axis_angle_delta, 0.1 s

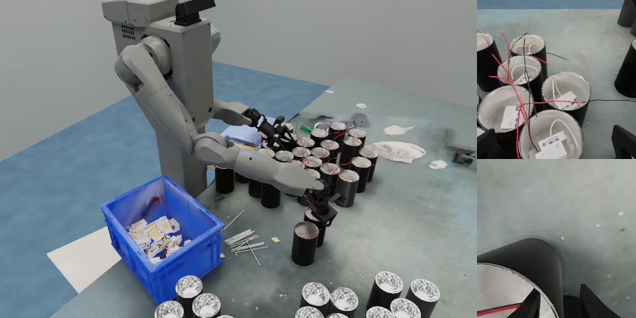R 758 -6 136, 15 30 -94, 89 -45 -1, 31. L 439 248 263, 93 0 -38, 0 -100 0, 89. Camera 1096 -1131 1212, -46 68 -56, 83 56 0

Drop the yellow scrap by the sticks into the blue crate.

right position: -0.1 -0.2 -0.3; rotation: -0.09 -0.97 -0.23 0.1; gripper: 3.6
left gripper: 8.9
